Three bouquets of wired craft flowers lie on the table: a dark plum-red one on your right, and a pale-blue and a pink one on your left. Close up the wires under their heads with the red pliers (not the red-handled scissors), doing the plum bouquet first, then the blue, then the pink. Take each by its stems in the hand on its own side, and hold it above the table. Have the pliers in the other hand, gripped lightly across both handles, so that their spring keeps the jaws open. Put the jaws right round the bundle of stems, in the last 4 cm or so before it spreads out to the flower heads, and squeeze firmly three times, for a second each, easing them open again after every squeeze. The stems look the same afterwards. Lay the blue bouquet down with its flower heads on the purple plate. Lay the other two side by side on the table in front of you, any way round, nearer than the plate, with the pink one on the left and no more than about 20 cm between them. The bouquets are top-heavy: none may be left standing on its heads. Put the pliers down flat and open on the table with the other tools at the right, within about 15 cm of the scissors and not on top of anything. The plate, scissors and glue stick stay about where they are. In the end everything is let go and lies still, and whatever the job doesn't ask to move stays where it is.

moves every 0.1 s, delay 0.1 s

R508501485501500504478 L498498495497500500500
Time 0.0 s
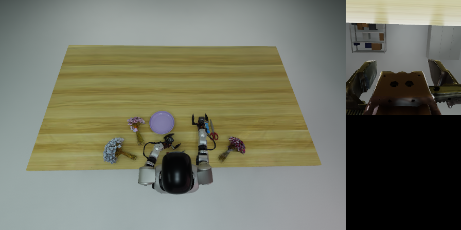C566 R544763369496516599400503496080e542739280 L505784326578538550445503583080e458743265

R515502471503500507478 L495497490493500501500
R524496453504501514489 L492490487489501501500
R529489443506502517500 L489484486486502501500
R531484437504503520500 L488481485484503502500
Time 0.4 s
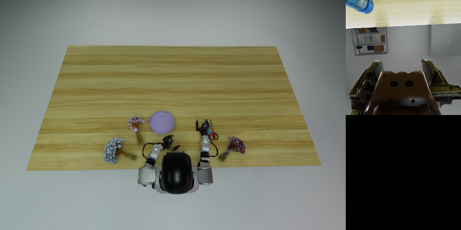C566 R550766356495516599400492496058e544742269 L503783322577544545446510583080e456743262

R531482437502503520500 L488480485484504502500
R533485438496504519500 L488483482486505504500
R534489437492505518500 L489485478487507505500
R536496439485509516500 L491491475492509507500
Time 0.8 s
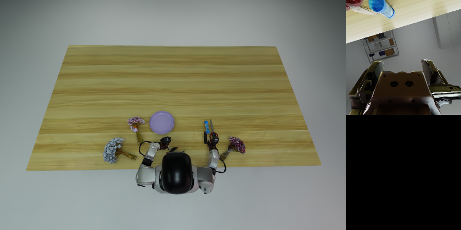C566 R562763332497518598405470502058e546741247 L499777316577555532450522584080e451742260

R537502441480511514500 L495496472495511508500
R537510448474514509500 L499502472500511509500
R537516453470517506500 L500507474503511510500
R535523459467520502500 L501511476506511511500
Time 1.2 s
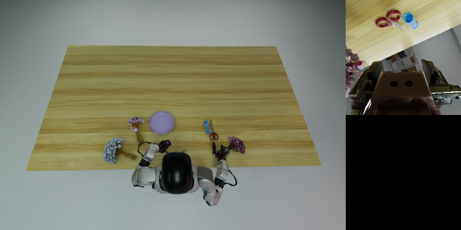C566 R574765313506543590411460524058e550735234 L497776307575564519458522588080e446740259

R534527462465521500500 L502514478507510511500
R531532468464522497500 L504516481509510510500
R528534471464523495500 L504518483510509510500
R521532475470520495500 L503517488509508509500
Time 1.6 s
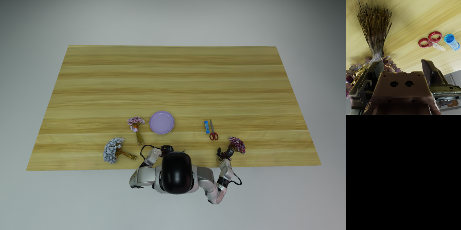C566 R584775303525574563421478558058e554734237 L498781299568571515468510594080e445739256

R515528478475517496500 L501515491507506508500
R509518482484510498500 L499509496504503505500
R505509486491505499500 L498505498502501502500
R504504489496502499500 L498502499
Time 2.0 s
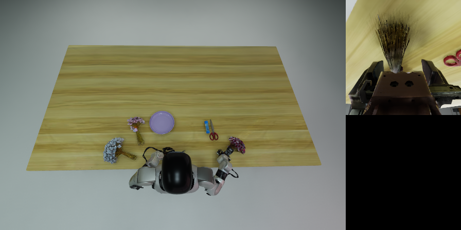C566 R588782300536585539431496572058e554738245 L499785296564575517474501597080e445739254

R504502492 L498502499
R504501493 L498501500
R504501493 L498501500
R504501494 L498501500
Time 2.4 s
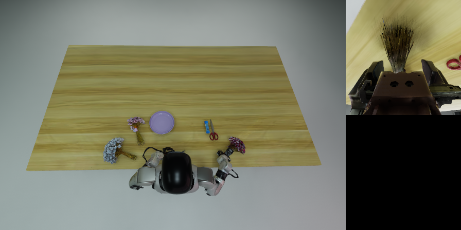C566 R588783299537586537431498573058e553738245 L499785296564575517474501597080e445739254

R503500496
R503500498
R502499499
hold
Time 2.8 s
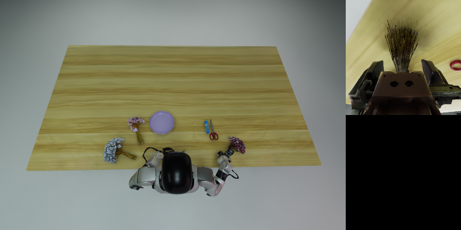C566 R589783297538586535432499574058e554738244 L499785296564575517474501597080e445739254

hold
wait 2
R499506501 L499505500
R499512501 L498509501
R499512500 L498508501
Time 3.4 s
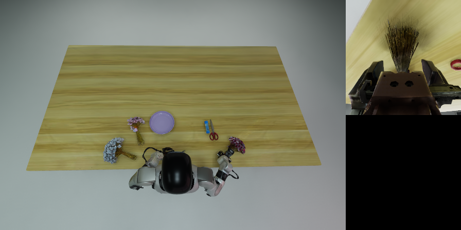C566 R589784297538585536432499574058e554738244 L498787296563576517474500597080e445739254

R499512499 L499507500
R498511500 L500505501
R498512500 L500506501
R498511500 L501505501
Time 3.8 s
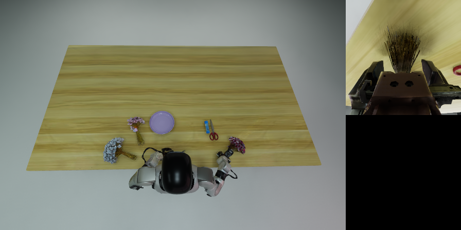C566 R589787297538585536432499574058e553738245 L497790296562576517474500597080e445739254

R498507500 L502503501
R498507500 L503503501
R498508501 L503503501
R498508500 L503503501
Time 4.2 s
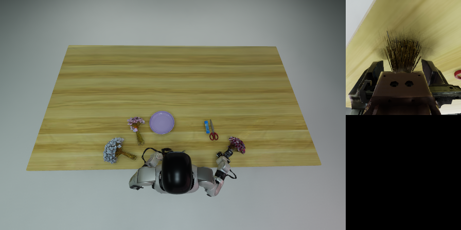C566 R589790297538585536432499574058e553738245 L497791296562576517474499597080e445739254

R498506501499500501460 L502502500499500500472
R498503501499500501460 L501502500499499500472
R498502501500500501460 L501502499499499501484
R498502500500499500473 L501502498499500500495
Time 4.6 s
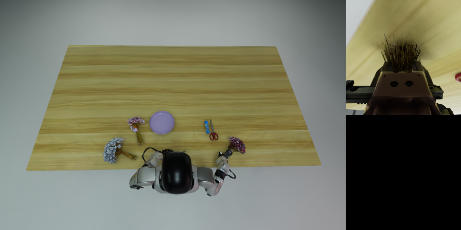C566 R589791298538586535433499574028e553739245 L497791297563575518474499597056e445739255

R498502500500499500473 L501502498
R498502499499500500473 L501502497
R498501499 L500502498
L499502499499499501507
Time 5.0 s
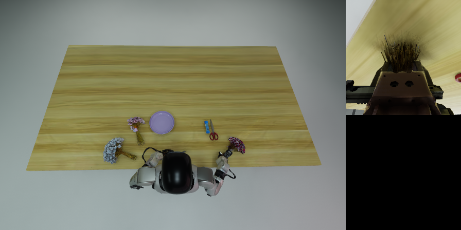C566 R589791297538585535432500574027e553739245 L498791297563575518474499597055e445739255

L499502499
L499502499
L500501498
L500501498
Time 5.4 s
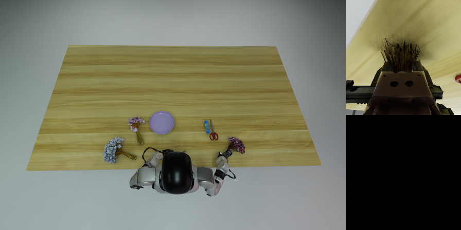C566 R589791297538586535432500574027e553739245 L498791297563575518474499597055e445739255

L500501498
L500501498
hold
R501491499 L500493502
R501482498 L501485506
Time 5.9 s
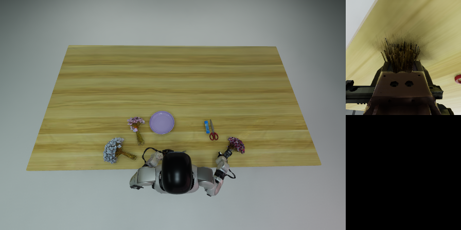C566 R588791297538586535432500574027e553739245 L498791297563576518473499596055e446739255

R500465492503497500490 L502477520506502507500
R500453486505495500490 L504471536513503513500
R493441482508488500490 L502472543520505520500
R484435482512481501490 L501476543523506523500
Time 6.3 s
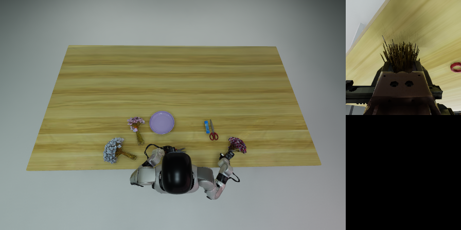C566 R588780293535586538429498571026e553736239 L497785304553581522475490596055e446739261

R467442491512474502490 L498478540527509524500
R453452502512471503490 L497480538528512523500
R440471516509471505490 L496480533530515520500
R436485522504472505490e508494500 L494480531531517519500
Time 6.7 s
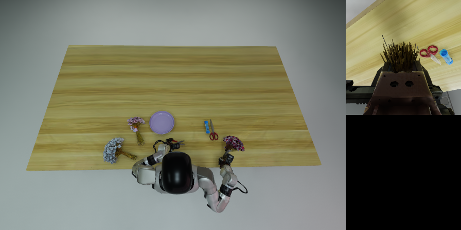C566 R576762289518581556412488546026e554727228 L497778318534584542494458590055e448738273

R432500530500475506490e516506519 L492479526533519515500
R431509531497479507490 L494476524535521511500
R431515533495483509490 L494473519536522507500
R433519531492484509490 L496470515536523503500
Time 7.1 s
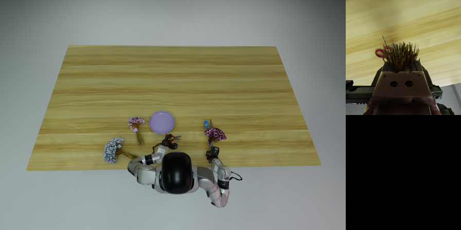C566 R550761302494580560403482515026e558731238 L491773326530568567526427563055e441733274

R435523530489486509490e503520559 L495469511537523500500
R435525530488487508490e494517560 L495468508537522497500
R435525529487488508490 L493466507538520495500
R435523529487489508490 L490464508538519493500
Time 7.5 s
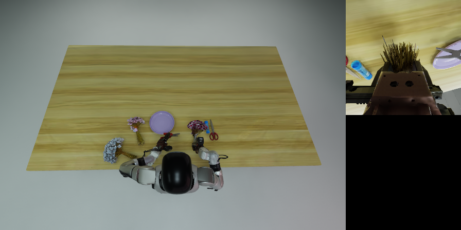C566 R530766314479583552403474501026e558738256 L487766328546542578536410526055e433729270

R447517520489491506490 L491466511532515493500
R459511514491494504490 L492471513525511493500
R479506506494498502490 L496480510515506496500
R491503503 L497487508508502498500
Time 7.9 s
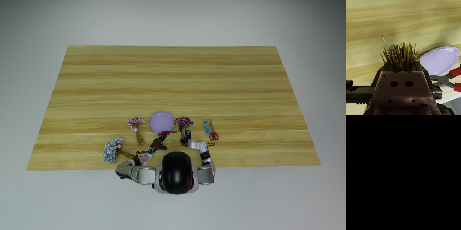C566 R512771322467586539406467494026e550740271 L484758330561511579530405490055e430726269

R498500501 L500491505504501499500
R497498502 L500492505504501499500
R497498502 L500492505503501500500
R497498502 L500492505
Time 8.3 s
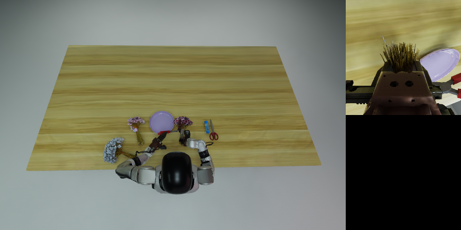C566 R511772322468587537406467495026e549740273 L483757331561508578529405487055e430726269

R498498501 L501494504
R498498501 L501496502
L500498501
hold
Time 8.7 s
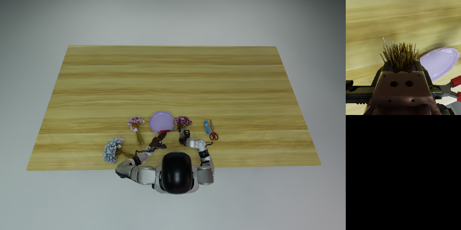C566 R510771322467587537406466495026e549740273 L483756332562506578529405485055e430726269

hold
hold
L502501497
L504503493500501500500
L509506491499503500500
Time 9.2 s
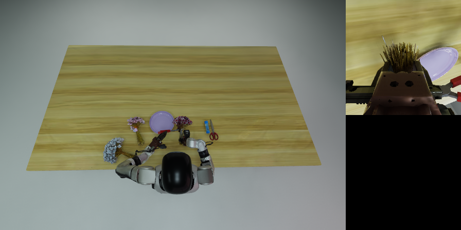C566 R510771322467587538406466495026e549740273 L484755331562506578529406484055e430726269

L514508489498505500500
L512507491498504500500
L510507495
L510506498
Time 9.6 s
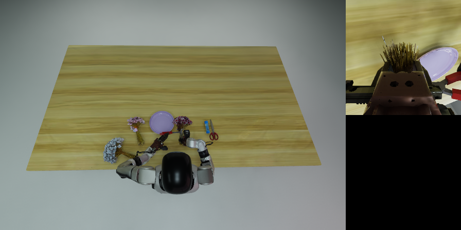C566 R510771322467587537406466495026e549740273 L487757329565506576528405484055e431727269

L511506499
L509506499499501501500
L509506499
L508506499
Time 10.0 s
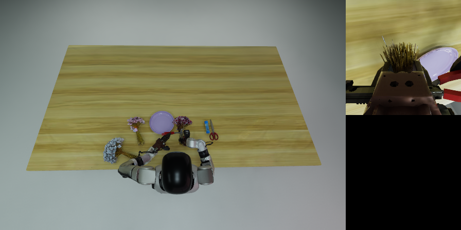C566 R510771322467587537406466495026e549740273 L490758329566507575528406484055e433728270

L508505499
L504504499
L503503499
L502503499499500500490
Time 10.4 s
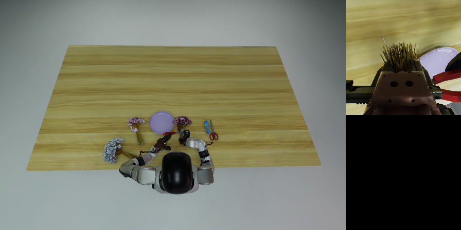C566 R510771322467587537406466495026e549740273 L492758329566507575529406484055e434729271

L501502498
L501502498499500500463
L502502498499500500465
L502501498500501499475
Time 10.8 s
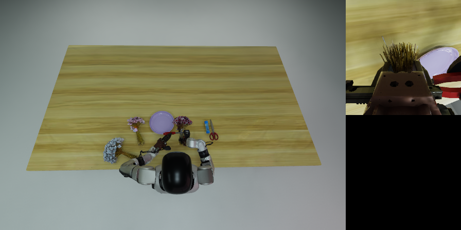C566 R510771322467587538406466495026e549740273 L492759330565508575529406484040e434730271

L502501498500501499476
L502501498499501499476
L502500499
hold
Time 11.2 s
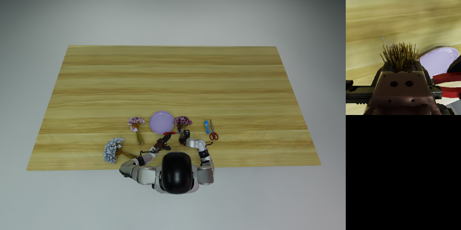C566 R510771322467587538406466495026e549740273 L492759330565508575529406484039e434730271

L501500499
hold
hold
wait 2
L501500499500500500514
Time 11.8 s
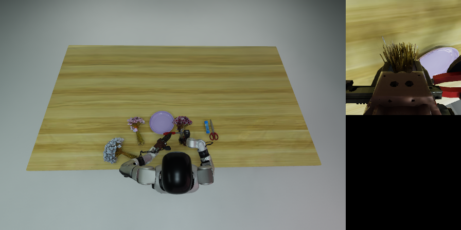C566 R510771322467587537406466495026e549740273 L492759330565508575529405485039e434730271

L501500499500500500513
L500499500501500500509
L497499503
L498499502
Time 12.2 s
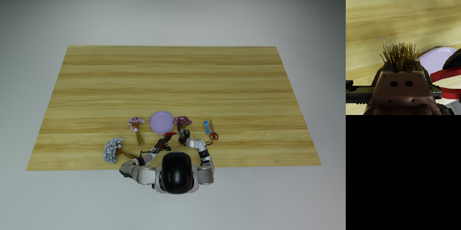C566 R510771322466586537406466495026e549740273 L493759328567508574528405486053e434730270

L498500502
L498500502
L499500501
L499500501500499501461
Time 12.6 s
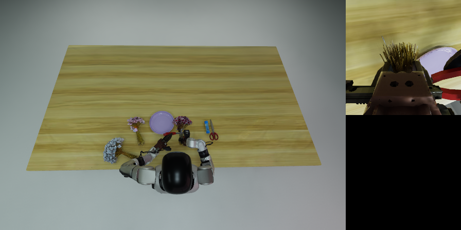C566 R510771322467587537406466495026e549740273 L493759329566507574528405484054e434730270

L499500501500499501461
L500499500500500500473
L500499500500500500474
L500500500500500500474
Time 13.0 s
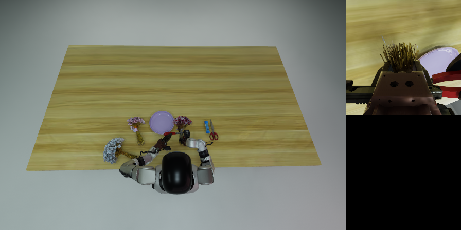C566 R510771322467587538406466495026e549740273 L492759329566508575529406485041e434730270

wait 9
L500500500500500500514
L500500500500500500512
L500500500500500500508
hold
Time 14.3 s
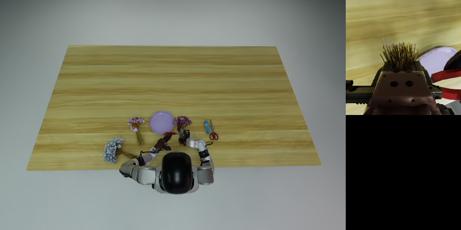C566 R510771322466586537406466495026e549740273 L492759329566508575529406484053e434730270

hold
hold
hold
hold
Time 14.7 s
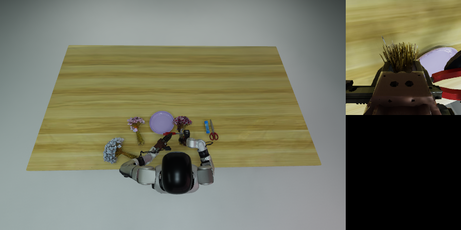C566 R510771322467587537406466495026e549740273 L492759329566508575529406484054e434730270

L500500500500500500461
L500500500500500500461
L501499500500501499473
L501499500500501499474
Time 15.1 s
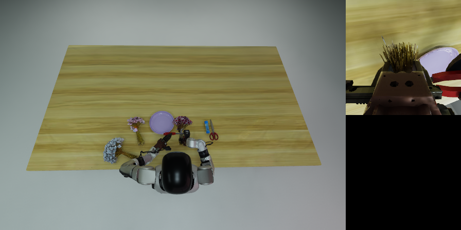C566 R510771322467587537406466495026e549740273 L492759329566508575529406485042e434730270

L501499500500500499474
L500499500
hold
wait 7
L501500500500500500514
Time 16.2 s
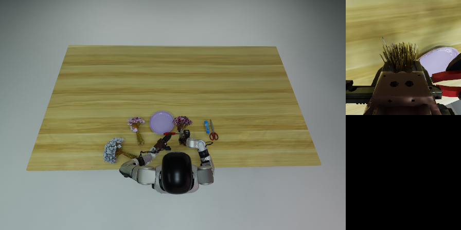C566 R510771322467587538406466495026e549740273 L492759329566508575529405485041e434730270

L501500500500500500511
L501500500500501500507
hold
hold
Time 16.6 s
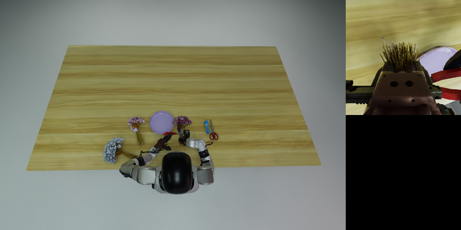C566 R510771322466586538406466495026e549740273 L493759329566507575528405484054e434730270

hold
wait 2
L492499499
L485497498
L477495496499499499500
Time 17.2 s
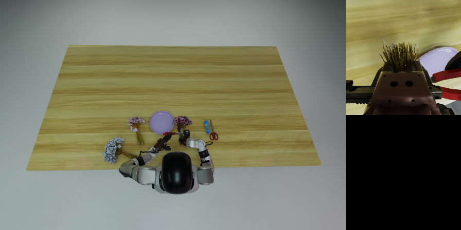C566 R510771322467587538406466495026e549740273 L491758329567507574529406483054e433728270

L473495494498499497500
R508504497500502495490 L477498495493501486500
R516508495499504491490e496504493 L483501496489503475500
R529510491500511483490e494506485 L488506497484504470500
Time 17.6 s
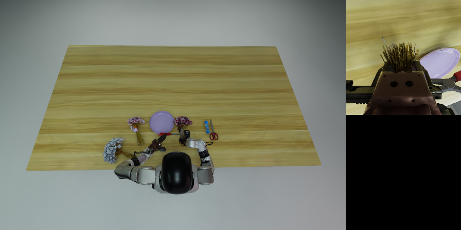C566 R511772321469588537405468496026e548740272 L484757327569503573519403486054e429725268

R540510490502517476490 L490508498481504469500
R545511486506524476490 L493508499479504469500
R543511483510528479490 L494509498477504470500
R535517486511525485490 L497511497475504471500
